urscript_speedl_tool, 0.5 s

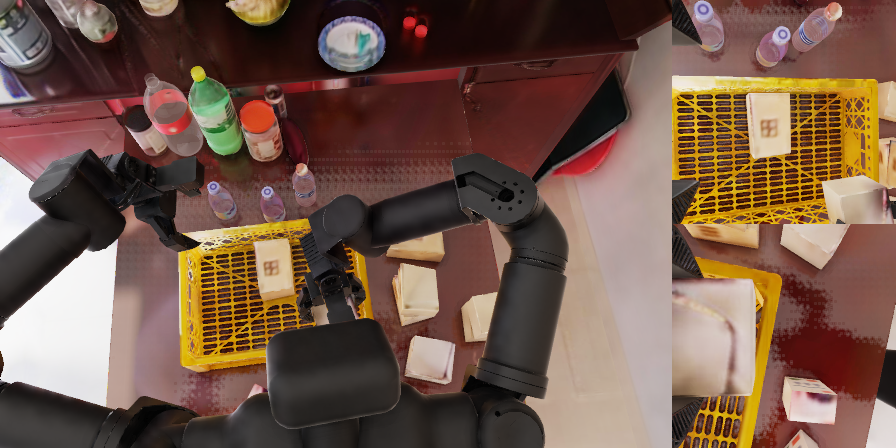R -24 1114 236, 5 99 -16, -95 0 -31, 90. L -294 982 391, 34 94 3, 9 0 -100, 103. Camera 1313, -2 93 37, 100 2 0

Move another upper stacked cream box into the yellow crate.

speedl(in_tool([-0.025, 0.033, -0.005, -0.04, 0.00, 0.21]), a=5) # right
rq_move(48) # right
speedl(in_tool([0.000, 0.000, 0.000, 0.00, 0.00, 0.00]), a=5) # left
rq_move(1) # left
